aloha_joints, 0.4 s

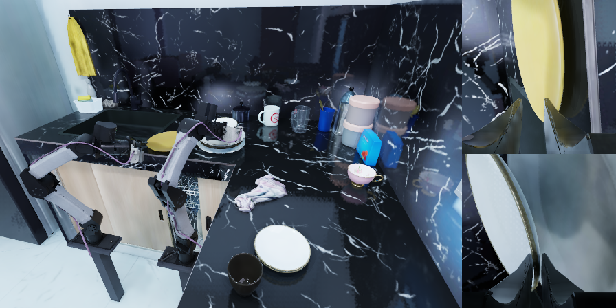R joints -20 80 123 -69 -4 82, 323 -298 104, 87 -24 -44, -45 2 -89, 6. L joints -64 62 87 -45 -23 76, 216 12 56, 73 -61 -30, -30 11 -95, 16. Camera -626 -579 549, 85 20 -49, 23 -97 0
[-1.110, 1.076, 1.518, -0.779, -0.400, 1.334, 0.19, -0.347, 1.393, 2.141, -1.203, -0.073, 1.437, 0.07]

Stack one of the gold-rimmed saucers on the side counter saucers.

[-1.110, 1.076, 1.518, -0.779, -0.400, 1.334, 0.18, -0.430, 1.387, 2.142, -1.199, -0.095, 1.439, 0.00]
